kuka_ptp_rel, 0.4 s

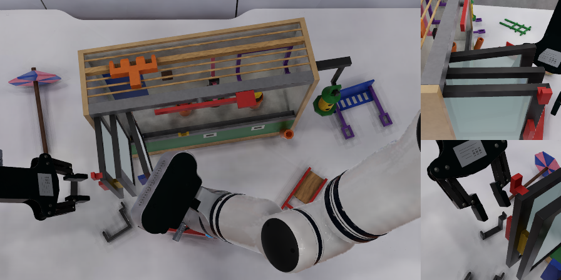R joints 105 94 -17 102 -1 -30 -50, 289 93 149, 27 56 -78, 90 -44 0, 54. L joints -32 -53 -31 -82 32 -46 104, 298 201 178, 10 -66 -74, -99 -15 0, 26. Camera 156 4 868, 30 0 -96, -1 -100 0

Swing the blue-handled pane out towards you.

R: PTP_REL {A1 1.55, A2 1.45, A3 0.49, A4 -0.77, A5 1.80, A6 -0.18, A7 0.11}
R: GRIP(54.2)
L: GRIP(25.7)
